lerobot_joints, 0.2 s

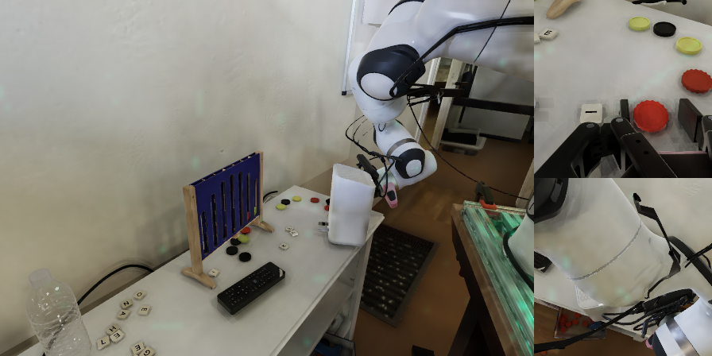R joints -9 76 -43 -117 131 84 25, 434 -324 13, 82 28 -49, 32 -95 0, 49. Camera 336 571 515, 31 -85 -42, -94 -35 0
{"j1.pos": -8.8, "j2.pos": 75.9, "j3.pos": -43.5, "j4.pos": -117.2, "j5.pos": 131.2, "j6.pos": 83.9, "j7.pos": 25.2, "grip.pos": 56}

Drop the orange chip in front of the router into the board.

{"j1.pos": -8.6, "j2.pos": 76.0, "j3.pos": -43.4, "j4.pos": -117.5, "j5.pos": 131.3, "j6.pos": 84.3, "j7.pos": 25.1, "grip.pos": 9}
